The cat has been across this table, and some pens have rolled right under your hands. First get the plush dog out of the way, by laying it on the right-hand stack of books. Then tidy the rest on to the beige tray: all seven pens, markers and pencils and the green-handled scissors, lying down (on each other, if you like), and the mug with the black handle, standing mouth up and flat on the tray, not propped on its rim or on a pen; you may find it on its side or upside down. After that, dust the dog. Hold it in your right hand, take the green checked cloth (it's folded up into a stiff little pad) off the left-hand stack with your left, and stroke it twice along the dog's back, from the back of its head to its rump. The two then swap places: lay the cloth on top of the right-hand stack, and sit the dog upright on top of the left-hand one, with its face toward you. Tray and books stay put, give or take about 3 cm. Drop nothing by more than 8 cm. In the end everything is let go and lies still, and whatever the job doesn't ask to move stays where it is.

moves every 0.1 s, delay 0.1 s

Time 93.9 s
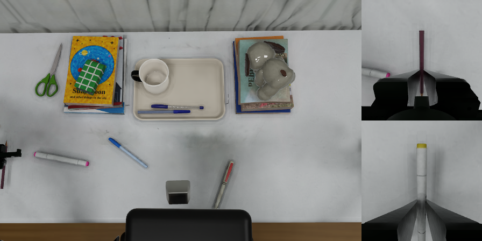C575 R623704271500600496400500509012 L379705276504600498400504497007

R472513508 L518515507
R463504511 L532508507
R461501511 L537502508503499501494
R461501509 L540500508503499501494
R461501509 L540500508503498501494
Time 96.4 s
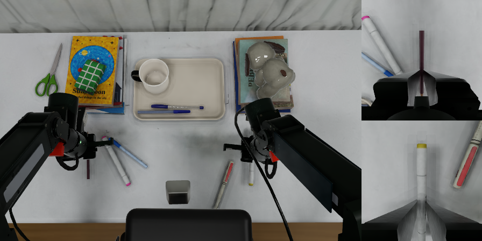C575 R544705280500600497401501511012 L434702281503600498400503494007

R512488501 L498498505
R508491502 L499498506
R504495503 L499498505
R502498504 L499498505
R501500505 L499499505
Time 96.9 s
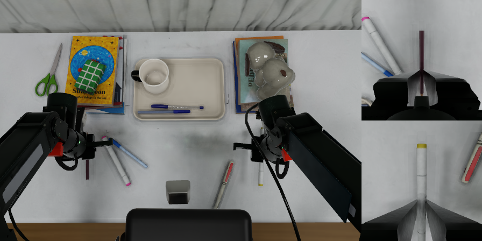C575 R548700279501600496401501511012 L434702281503600498400503494007

R501500505 L499499505
R501500504 L499499505
R501500504 L499499505
R501500504 L499499505
R501500504 L499499504
R501500504 L499499504
R500500504 L499499503
R500500503 L499499502
R500500502
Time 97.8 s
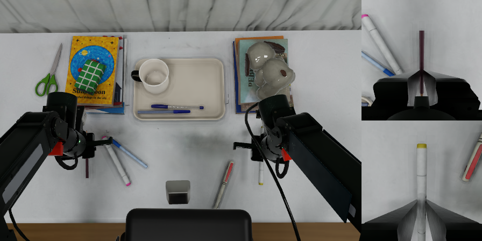C575 R548700280501600497401501511012 L434702282503600499400503495007

hold
hold
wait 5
L503485502
L506470504
L519477512505516500494
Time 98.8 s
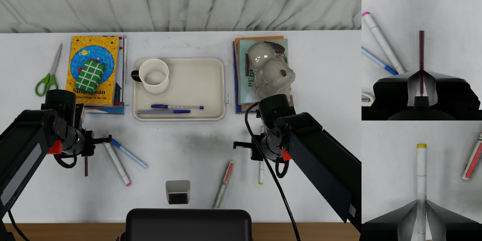C575 R548700280501600498401501511012 L434698284502600501400503495007

L529493517508531501494
L538503524511540503494
L540506530513541504494
L541506533513541506494
L541506534513541508494
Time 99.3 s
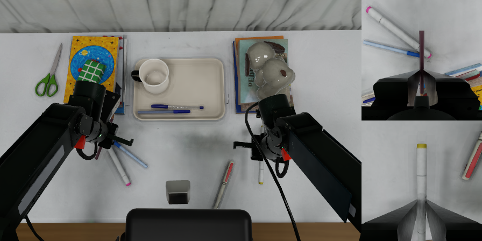C575 R548700280501600498401501511012 L449695295502599515410496544007

L541506534514541510494
L541506533514541512494
L542506533514540514494
L543506533513540515494
L538507530512537516494
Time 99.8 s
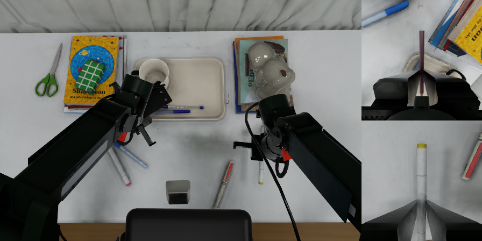C575 R548700280501600498401501511012 L468698312500594535458469585007

L534507527512534516494
L524515519508523511494
L517522512505514506494
L508522506502506503494
L504519502
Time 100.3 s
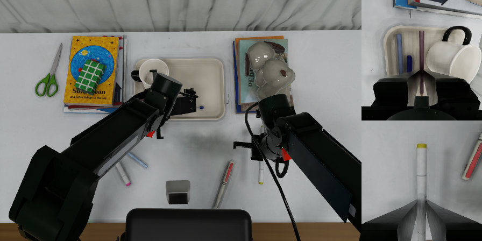C575 R548700280501600498401501511012 L480703322500588547500453588007

L502512500500501499514
L502507498499501499513
L502504498499501499509
L502505498
L502505498
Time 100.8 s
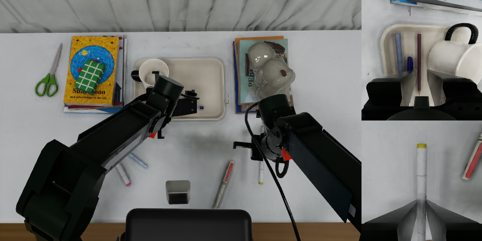C575 R548700280501600498401501511012 L480706323499588548502452588018

L502504498
L502504498
L502505498
L502505498
L502505498
L502505498
L502505498
L501504498
L501502498
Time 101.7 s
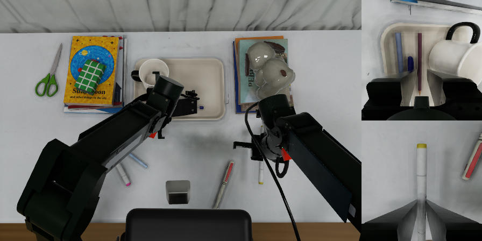C575 R548700280501600498401501511012 L480707323500588547502453588018

hold
hold
L494487498
L487473497
L484475490498488494520
L484486482495476489520
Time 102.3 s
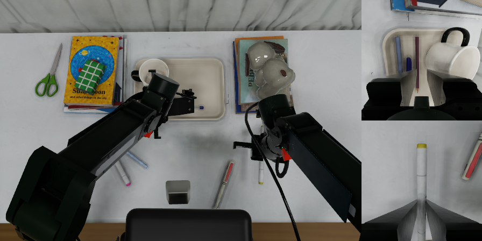C575 R548700280501600498401501511012 L478701322501588547499453588022

R498485500 L484499471492467485511
R496470500 L483501468492462483500
R477474504501512500490 L483502468493460483500
R460486506501525500490 L483501469494459483500
R455496515502534501490 L483501469494459485500
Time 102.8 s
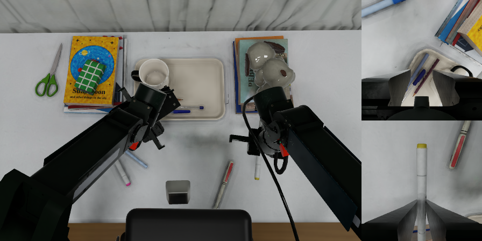C575 R542692283501600500402501519011 L469700307499593538445468577038

R461499524503539501490 L483501469494459486500
R464501534504542501490 L483501469495459487500
R462501539504543502490 L483501469495458488500
R463503542504543503490 L483501469495457489500
R466506542503543503490 L483501469495457490500
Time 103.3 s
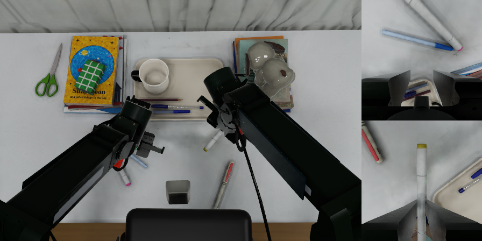C575 R521692299499600507429495570011 L462702291497596528405489529038

R472512544503542503490 L483501469496458492500
R475517544503541503490 L483500470496459494500
R481519539502538503490 L484500475497464495500
R485518532501534504490 L486500479498469497500
R492522518500521502490 L490500485499478498500
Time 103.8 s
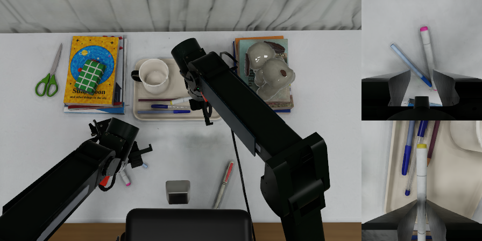C575 R506698322499599514484486598012 L456703277495598518405501469038

R497527508499511500490 L492499489499484499500
R500524503499504499490 L495499495499491500500
R501518502 L496498498500496501500
R502509500500501499514 L497498499
R503507498499501498513 L497498499
